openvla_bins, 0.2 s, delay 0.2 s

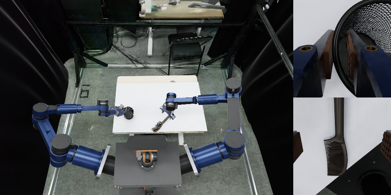R 163 149 1440, 1 48 88, 71 61 -34, 75. L -178 100 1481, 33 -3 94, 83 49 -27, 12. Camera 1449, -1 -49 -87

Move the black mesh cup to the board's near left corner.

128 135 143 128 128 127 155 128 132 134 128 128 128 0
